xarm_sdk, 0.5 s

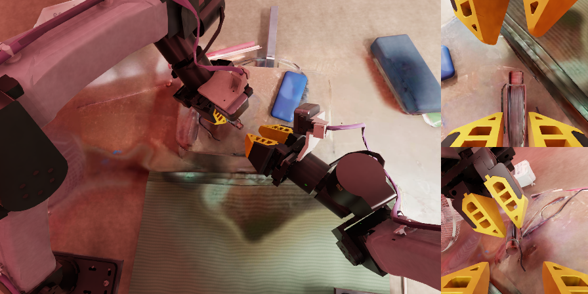R 293 -36 96, 58 79 -19, 60 -58 -55, 35. L 332 28 89, -36 -49 -80, -81 58 1, 14. Camera 143 -7 552, 26 8 -96, 11 -99 -5
right.set_servo_cartesian([293.3, -35.7, 96.5, -109.0, -54.3, -20.8])
right.set_gripper_position(324)
left.set_servo_cartesian([332.1, 28.0, 88.7, 179.3, -37.3, -125.2])
left.set_gripper_position(131)

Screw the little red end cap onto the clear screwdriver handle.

right.set_servo_cartesian([267.3, -92.5, 142.6, -108.6, -55.2, -19.3])
right.set_gripper_position(329)
left.set_servo_cartesian([333.7, -9.0, 69.8, 181.8, -31.7, -117.8])
left.set_gripper_position(0)
